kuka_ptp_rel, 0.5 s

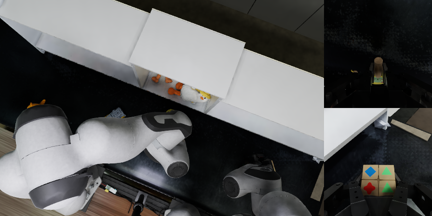R joints -33 5 3 -158 -146 150 121, 350 -478 86, 42 -56 -72, -80 -60 0, 48. L joints -13 13 -33 -146 75 142 -4, 344 -36 82, 46 22 -86, -44 90 0, 14. Camera 221 -42 1197, 16 7 -98, 40 -92 0

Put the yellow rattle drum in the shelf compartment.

R: GRIP(8.3)
L: PTP_REL {A1 0.43, A2 0.10, A3 -0.42, A4 0.05, A5 0.06, A6 -0.08, A7 -0.01}
L: GRIP(0.0)
